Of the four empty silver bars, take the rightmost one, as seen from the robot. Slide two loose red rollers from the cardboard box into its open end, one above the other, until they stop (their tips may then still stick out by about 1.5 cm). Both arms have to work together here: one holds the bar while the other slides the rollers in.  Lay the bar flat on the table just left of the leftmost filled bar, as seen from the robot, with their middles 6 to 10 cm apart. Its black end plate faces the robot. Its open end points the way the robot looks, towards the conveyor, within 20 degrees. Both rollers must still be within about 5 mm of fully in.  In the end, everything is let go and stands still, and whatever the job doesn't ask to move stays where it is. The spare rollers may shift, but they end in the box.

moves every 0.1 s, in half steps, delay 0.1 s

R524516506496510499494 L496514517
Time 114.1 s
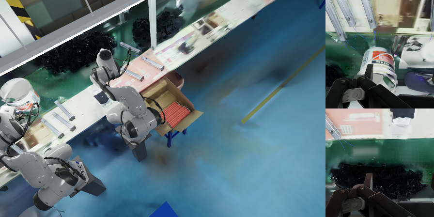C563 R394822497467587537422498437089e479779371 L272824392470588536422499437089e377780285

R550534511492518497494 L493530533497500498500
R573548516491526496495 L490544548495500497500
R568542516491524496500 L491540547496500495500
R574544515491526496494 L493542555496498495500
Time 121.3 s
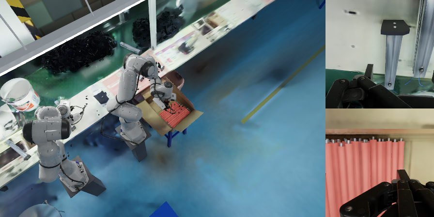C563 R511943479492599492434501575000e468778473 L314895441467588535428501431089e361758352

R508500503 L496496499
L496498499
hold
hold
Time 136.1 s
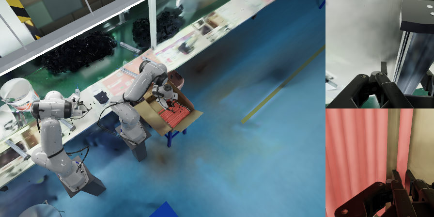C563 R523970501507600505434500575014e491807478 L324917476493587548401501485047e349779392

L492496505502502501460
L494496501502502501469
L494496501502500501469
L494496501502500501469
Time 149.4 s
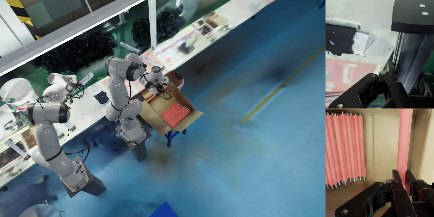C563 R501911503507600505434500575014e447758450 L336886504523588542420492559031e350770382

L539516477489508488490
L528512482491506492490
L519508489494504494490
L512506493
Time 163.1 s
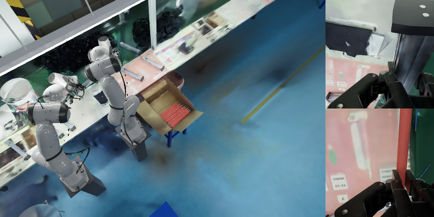C563 R394892551499600498445502583014e417764454 L342888501529588536422500563031e350770382

R494500487
R489498483
R489498481
R487498480
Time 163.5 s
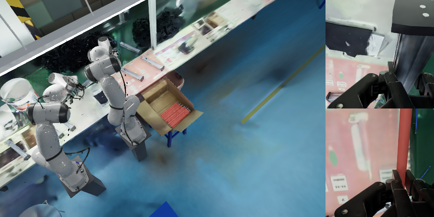C563 R393892551499600497444502583014e417764454 L342888501529588536422500563031e350770382

R488496478
R489496476
R490496475
R496494473
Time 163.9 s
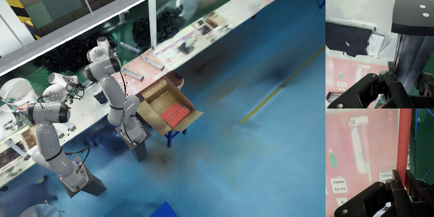C563 R392892550499600497444502583014e416764454 L342888501529588536422500563031e350770382

R501494472
R504494469
R507494467
R508492465
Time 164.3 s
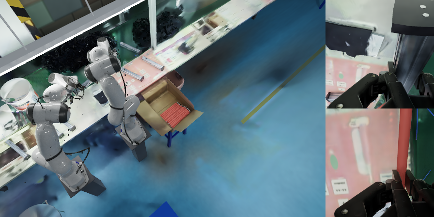C563 R392892549499600497445502583014e416764454 L342888501529588536422500563031e350770382

R510492463
R512492467
R513490473
R505492482506492499490
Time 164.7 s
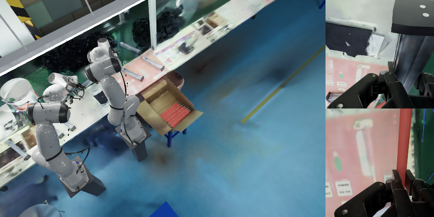C563 R393892547499600496445503584014e417763453 L342888501529588536422500563031e350770382

R495492490506488499490
R483494496506480499490
R476494501506476499490
R470496506504472498490
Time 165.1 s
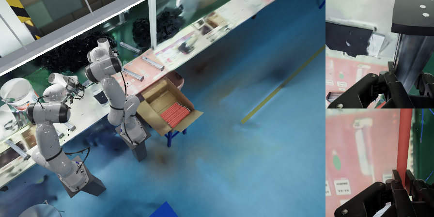C563 R392892548498600497443501582014e418763453 L342888501529588536422500563031e350770382

R466498509503472499490
R477500509502478497490
R482502510502480497490
R484504506501482498490
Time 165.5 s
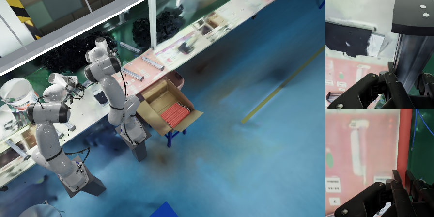C563 R387891549498600499434500575014e416763453 L342888501529588536422500563031e350770382

R482504505501482498490
R482502505501482498490
R483502508501482498490
R483502508501484498490
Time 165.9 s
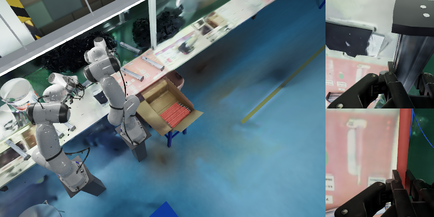C563 R385891550498600499429499570014e415764454 L342888501529588536422500563031e350770382

R487502508499486497490
R495502508499492497490
R500502507501494498490
R503502507
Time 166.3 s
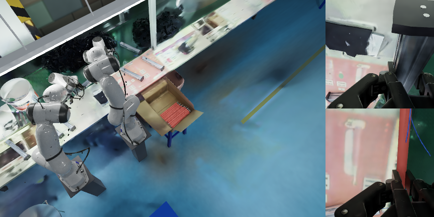C563 R383891550498600499426500567014e414764454 L342888501529588537422500563031e350770382

R502500504
R501500506
R502500504
R502500504
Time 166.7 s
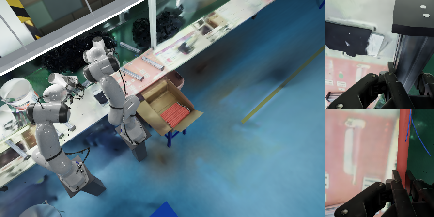C563 R383891550498600499425500566014e414765454 L342888501529588537422500563031e350770382

R502502504
R502502504
R503502502
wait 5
R486500496500496500490
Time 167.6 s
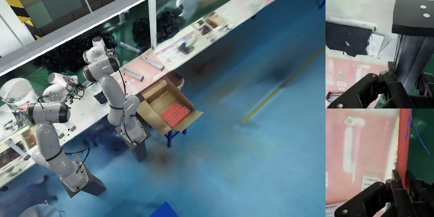C563 R383891551499600499424500565014e414765454 L342888501529588537422500563031e350770382

R472498491500490500490
R462498478500490500490
R455496466499494502490 Le522504500
R455494456 Le526506500
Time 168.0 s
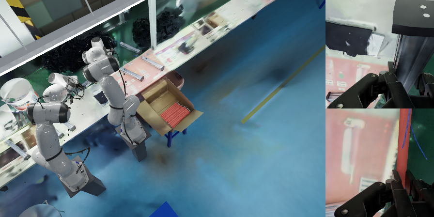C563 R380892550499600499422500563014e414765454 L342888501529588537422500563031e350770382

R455492449
R455492437 L506502502506502494490
R455490430 L506502502515502488490
R451486425 L504500501520502484490
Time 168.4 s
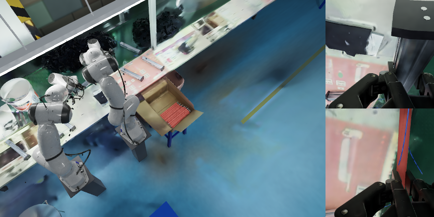C563 R375892546499600499420500560014e413764453 L341888501530587538422500562032e352770382

R450484422 L504500498522502481490e494496498
R451484421 L502498497522502481490e493496496
R453484422 L503496495524502482490
R464486434 L503494495524502482490
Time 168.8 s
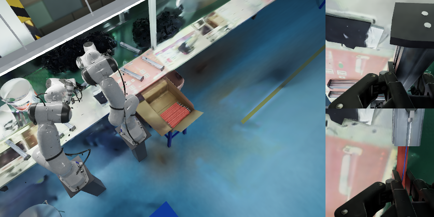C563 R368892538500600499420500560014e413763449 L342888502537580547421500562032e352770382

R476486449 L505494496525502480490
R488488464 L503494495517504485490
R494488472 L503492495509504489490e495496497
R496490476 L505492496504502493490e499496497
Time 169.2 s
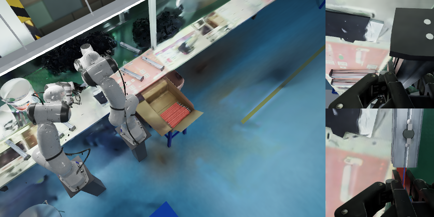C563 R364891533499600499420500560014e413762447 L342889502543572555422499562032e351770383

R497492479 L507490497503502495490
R498494477 L507492497
R498494477 L507494497
R497494479500504500520 L507494497
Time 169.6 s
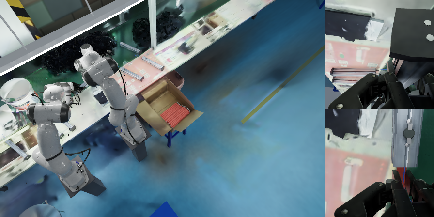C563 R364891533499600499421500561014e414761447 L341888502544571555422500563032e350770383

R495494482500502500520 L504494498
R497496491500500500520 L502496497
R501498498500500500511 L499498497
R505500503 L497498498
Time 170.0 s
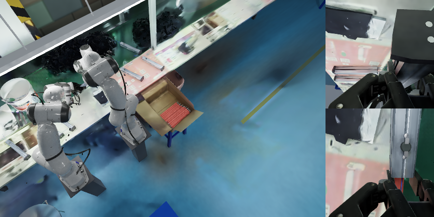C563 R363890530499600499421499562034e415760445 L343888502545570555423500563032e351770383

R504500505 L497498498
R502500504 L497498498
L497498498
hold
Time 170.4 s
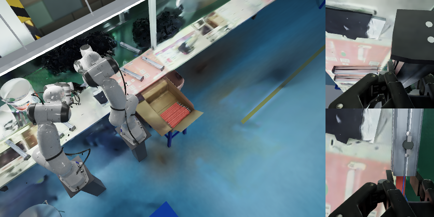C563 R364890530499600499422499562034e415760445 L342888501545570556422500563032e351770382

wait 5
R517508525
R535516549497500501500
R537516550
R542524563
R543528569495498504500
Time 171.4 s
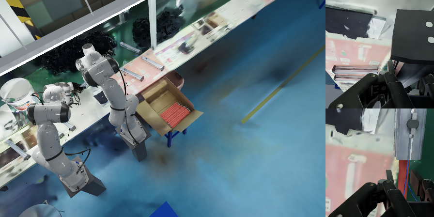C563 R370891535499600499422499563034e415761447 L342887501545570556422500563032e350770382

R531526558495498504500
R535528561495498504500 Le512504500
R533528560494498501500 Le513504502
R531528556493498503500
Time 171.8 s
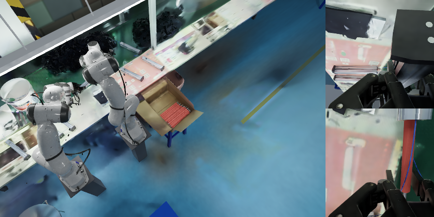C563 R375893543498600499422499562034e414763451 L342887501545570556422500563032e351770382

R519522544493498503500 L506502502
R515522539495500504500 L506504502
R511520534 L505504503
R509518530 L501504503
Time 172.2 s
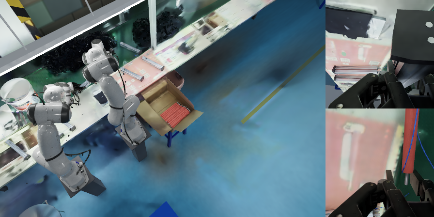C563 R380895549498600498422499562034e413766455 L342887501545570556423500563032e351770382

R509516527495498504500 L498506503
R508516524493498503500 L498506503
R507516522493498503500 L498506503
R506516520495498504500 L499502504
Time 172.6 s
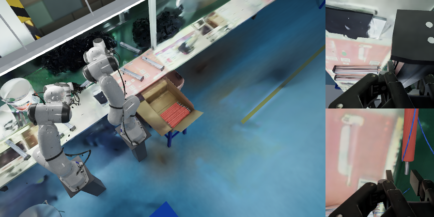C563 R382896552498600498422499562034e412767457 L342887501545570556422500563032e352770382

R505516522 L501500506
R502516518 L501498506
R500514514 L500498507
R496512509495500504500 L498498506
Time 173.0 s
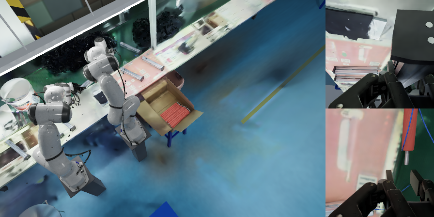C563 R384897554498600498421499562034e412768459 L342888501545570555422500563032e352770382

R494512506495500504500 L499498504
R492510505495500504500
R495510504496500502466
R497508505497500501466
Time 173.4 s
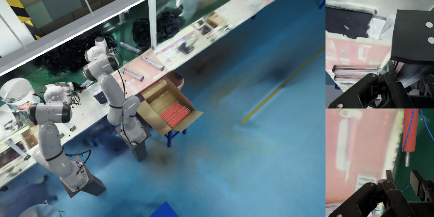C563 R384897555497600497422499562032e412769460 L342887501545570556422500563032e352770382

R498504503499500502469
R499502502500500500479
R500498500500500500489
hold
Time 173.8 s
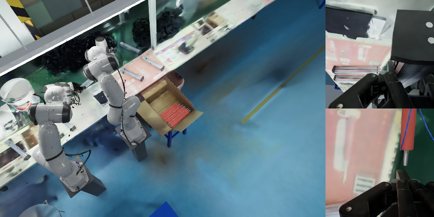C563 R383899555496600496422500562000e411770461 L342887501545570556422500563032e352770382

hold
hold
R502498497
R502498497
R502498497
R502498497
R502498497
R502498497
R502498497
R502498497
R502498497
R502498497
R502498497
R502498497
R502498497
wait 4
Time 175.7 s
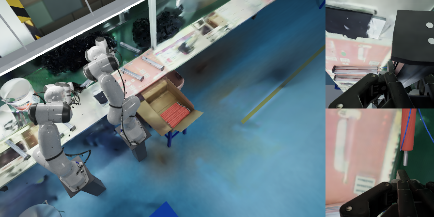C563 R383898555496600496422500562000e412769461 L342887501545570556422500563031e352770382

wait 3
R492488490504500498500
R486476481506500494500
R476476468508500495500
R467480459506502499500
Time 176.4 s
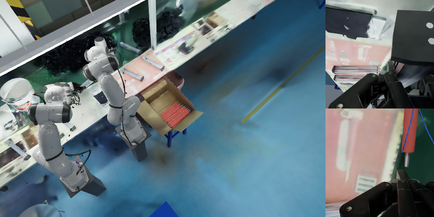C563 R383897554498600496421501561000e412768459 L342887501545570556422500563031e352770382

R465488455
R466494457
R468498458
R465498458
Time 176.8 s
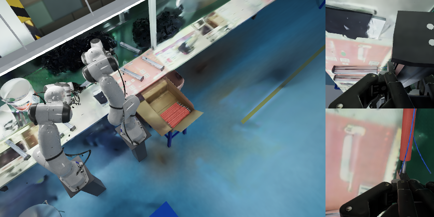C563 R377895546499600496421501561000e413765454 L342887501545570556422500563032e352770382

R465496458
R462496459
R472496470
R481498485
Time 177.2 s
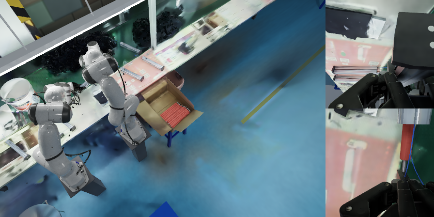C563 R373894540499600497421501561000e413764451 L342887501545570556422500563032e352770382

R509492520
R530488548
R534486553
R555484550
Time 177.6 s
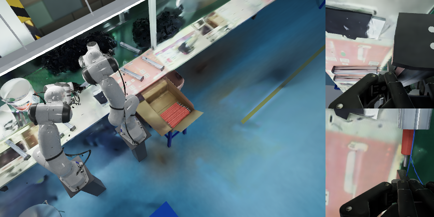C563 R375893540499600497422501562000e414763451 L342888501545570556422500563032e352770382

R570484539503500499500
R582482527
R590480516502500501500
R593480503502500501500
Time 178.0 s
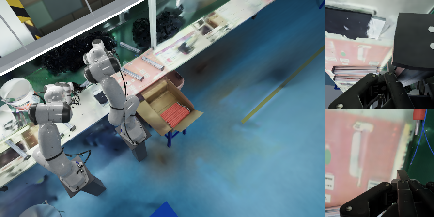C563 R385891546500600499423500563000e417762451 L342888501545570556422500563032e352770382

R595480497502502501500
R573482495
R573484495
R575484494
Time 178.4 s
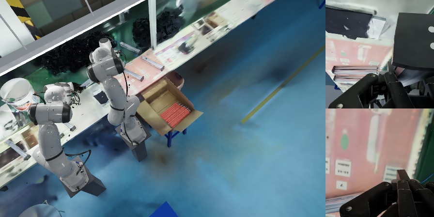C563 R399889546500600499424501565000e423760450 L342888501545570556422500563032e352770382

R586484496503500502500
R572486499
R574488496
R576490492503500502500
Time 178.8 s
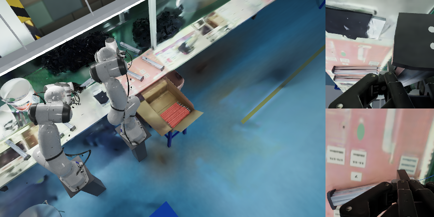C563 R411888544500600498425502566000e428758447 L342888501545570556422500563032e352770382

R585492491506500502500
R565492495506500502500
R568494491506500502500
R570498488506500502500
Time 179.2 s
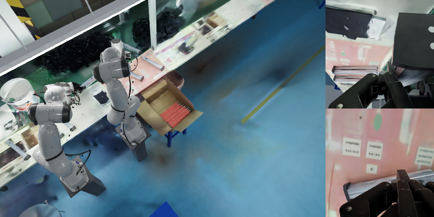C563 R423887541501600498426502567000e433756445 L342888501545570556422500563032e352770382

R582500484506500502500
R564500489507498504500
R565500485507498504500
R568502480507498504500
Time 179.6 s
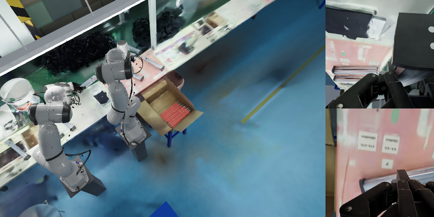C563 R433888537501600497427503568000e437755442 L342888501545570556422500563032e352770382

R578506475506500502500
R564504482508500503500
R564506479508500503500
R566508476508498503500
